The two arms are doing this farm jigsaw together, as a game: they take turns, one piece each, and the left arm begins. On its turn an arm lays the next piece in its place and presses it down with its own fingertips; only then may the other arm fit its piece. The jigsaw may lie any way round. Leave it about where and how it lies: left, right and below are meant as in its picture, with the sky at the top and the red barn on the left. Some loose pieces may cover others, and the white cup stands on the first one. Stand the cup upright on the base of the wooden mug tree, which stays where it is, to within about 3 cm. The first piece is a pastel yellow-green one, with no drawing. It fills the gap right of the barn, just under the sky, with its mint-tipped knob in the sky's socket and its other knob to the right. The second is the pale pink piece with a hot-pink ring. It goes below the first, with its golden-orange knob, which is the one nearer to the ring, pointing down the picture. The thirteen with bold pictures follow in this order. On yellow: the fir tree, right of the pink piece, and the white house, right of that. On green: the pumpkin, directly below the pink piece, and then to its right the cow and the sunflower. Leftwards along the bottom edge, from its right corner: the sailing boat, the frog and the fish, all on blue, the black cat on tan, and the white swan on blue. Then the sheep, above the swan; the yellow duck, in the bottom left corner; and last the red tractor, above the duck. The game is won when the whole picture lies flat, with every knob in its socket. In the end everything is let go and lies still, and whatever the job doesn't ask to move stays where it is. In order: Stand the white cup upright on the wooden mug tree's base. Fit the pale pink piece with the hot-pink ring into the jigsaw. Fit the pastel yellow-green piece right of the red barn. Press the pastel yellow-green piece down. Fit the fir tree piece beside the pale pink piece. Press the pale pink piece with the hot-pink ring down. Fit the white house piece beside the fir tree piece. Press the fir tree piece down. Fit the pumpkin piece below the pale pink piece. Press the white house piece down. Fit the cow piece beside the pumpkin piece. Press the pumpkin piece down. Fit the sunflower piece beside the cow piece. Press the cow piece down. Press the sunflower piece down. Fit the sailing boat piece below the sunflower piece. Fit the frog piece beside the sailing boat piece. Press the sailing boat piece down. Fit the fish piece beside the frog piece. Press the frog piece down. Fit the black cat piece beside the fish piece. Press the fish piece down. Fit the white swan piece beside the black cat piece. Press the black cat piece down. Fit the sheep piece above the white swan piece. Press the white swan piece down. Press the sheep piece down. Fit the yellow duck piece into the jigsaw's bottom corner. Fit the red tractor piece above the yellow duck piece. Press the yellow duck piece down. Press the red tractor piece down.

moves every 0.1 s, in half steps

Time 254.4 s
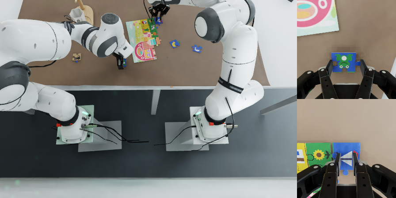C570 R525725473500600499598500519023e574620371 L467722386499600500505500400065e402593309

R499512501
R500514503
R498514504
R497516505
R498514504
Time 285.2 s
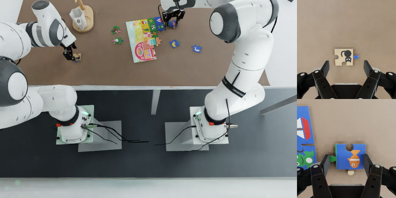C570 R547727463502600500598498518061e583609362 L397720401500600499503499400080e398595297

R488512508
R490512509
R490512509
R490512509
R490510509
R491510508
R495506507
R497504505
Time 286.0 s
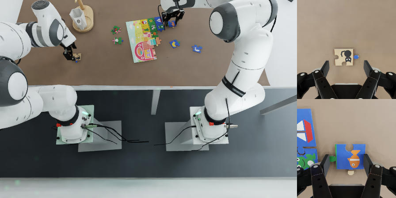C570 R546728464500600500598500519061e583610363 L397720401500600499503499400080e398595297

hold
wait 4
R497500497
R493500495
R490500495
R490500495
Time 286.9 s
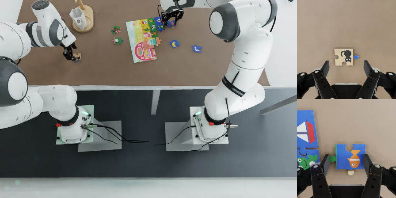C570 R545728464500600500598500519061e583610364 L397720401500600499503499400080e398595297

R490500495
R490500495
R488500495
R488502495
R490502495
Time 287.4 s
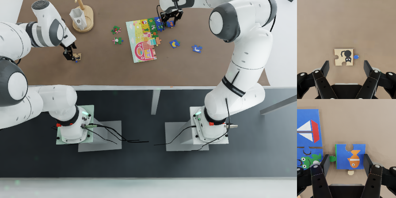C570 R543728464499600500598501520061e583610364 L397720401500600499503499400080e398595297

R493502498
R496502498
R496502498
R496502498
R496502498
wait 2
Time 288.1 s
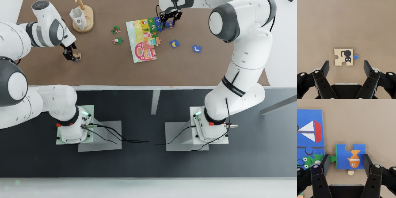C570 R542728463499600500598501519061e583610364 L397720401500600499503499400080e398595297

hold
R506500500
R506500500
R506500500
R506500500
R508498501 L500510500
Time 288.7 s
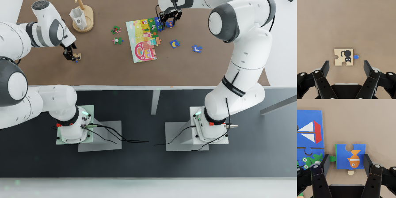C570 R542728463500600500598500519061e582610363 L397720401500600500503500400080e398595297

R513494502 L500520500
R510480499 L500534500
R506466498 L503544500
R490454480505500509490 L504544502
R475442463512500516490 L504544504
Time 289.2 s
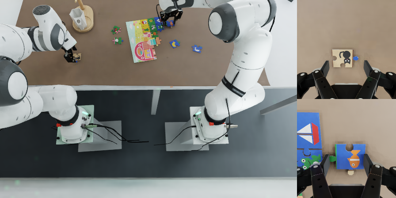C570 R542727464498600501599501517061e583609362 L397723400499600502503502400080e398595298

R459442438520500525490 L507536507
R453450416525498528490 L507530507
R468460416520496522490 L508522509
R480468417520496520490 L506520510
R486472427519496518490 L506518510
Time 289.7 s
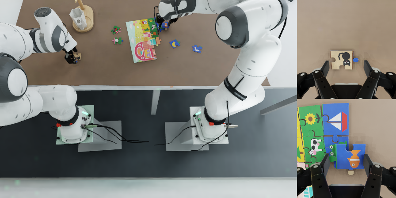C570 R532722456483598513598515515061e584603353 L397726400499600502503502400080e398594300

R488476436517496517490 L506518510
R498478449514494509490 L507518507
R500478455512494508490 L507514507
R500476460512496508490 L505508509
R498478462512496508490 L502504506
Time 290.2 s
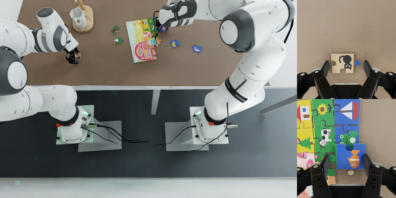C570 R529722451476595520596521516061e585600348 L397728401500600500503500400080e398594304

R499478463511494506490
R503478468510494505490
R503476468510494505490 L497496497
R502476469510496505490 L497498497
R503476470508494503490 L497498497
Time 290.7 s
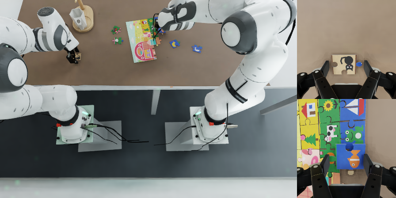C570 R527722448472593523596524516061e585599346 L398729401500600499503499400080e398593306

R507478472507494502490 L497498497
R510478478506494500490 L497500497
R513478481507494499490 L497500497
R511478482507494499490 L497502497
R511478482507494499490 L497502497
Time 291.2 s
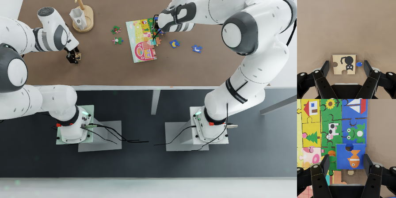C570 R527722447472593524595525518061e585598344 L398729401500600499503499400080e398593306

R511478482504496499490 L496502496
R509482486 L496502496
R503488492 L496502496
R500498497 L496502496
R497504500 L499502496
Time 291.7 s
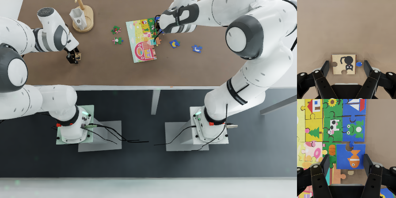C570 R528718444472592526595524520061e586596340 L397729401500600499503499400080e398593306

R497506503
R497506505
R497506505
R497506505
R497506505
R497506505
R497504505
R495504507
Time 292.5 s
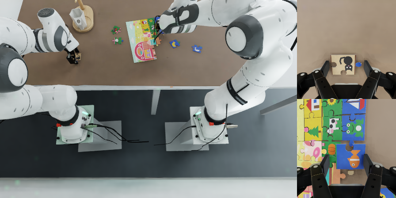C570 R528719444472593525595524519061e586596340 L398729401500600499503499400080e398593306

R495500507
R495500507
R498498504
hold
hold
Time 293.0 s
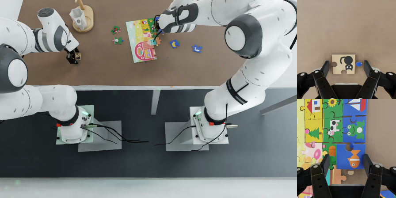C570 R528719445471593525595524519061e586597341 L397729401500600500503500400080e398593306

hold
hold
hold
R501502499497500497490 L500500500500500500479
R501504499495500494490 L500500500500500500479
R500508500489498488490 L500500500500500500480
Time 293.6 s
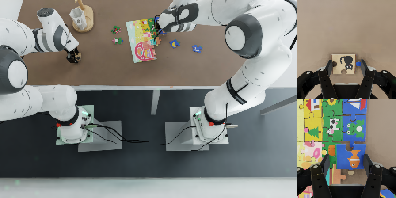C570 R528719444472593523595523520061e586597341 L397728401500600500503500400067e398594305

R500500500500500500490 L500500500500500500492
R500500500500500500490 L500500500500500500492
L501500501500500500492
R502504496
R500504497503500497490
R499506499503502497490
R499512499498502491490
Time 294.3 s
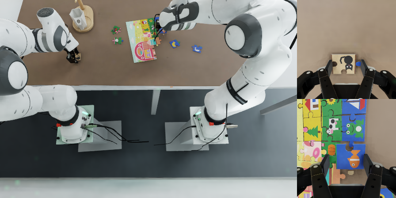C570 R528719445473594521595523520061e586597342 L397728401499600500503500400067e398594304

R499516499491500484490
R496520498483500475490
R494520502479500470490
R491520508479500470490
R492522512480500472490
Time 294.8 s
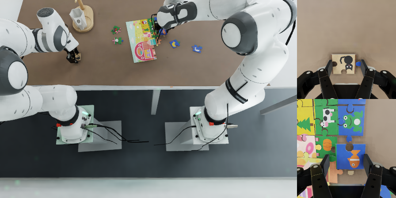C570 R529722443487599509597511520061e585599346 L397728401499600500503500400067e398594304

R493524514483502475490
R495524512486502478490
R496522511491502481490
R496518511495502486490
R498514510499502490490
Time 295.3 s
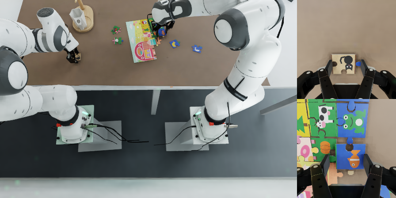C570 R528725443496600499598504520061e582602352 L397728401499600500503500400067e398594304

R501510507502502490490
R502506506503502492490
R502506506503502492490
R501504504503504495490
R501506504503504495490
R501506504503504495490
R501508504503502495490
R501508504503502495490
R500508506503502495490
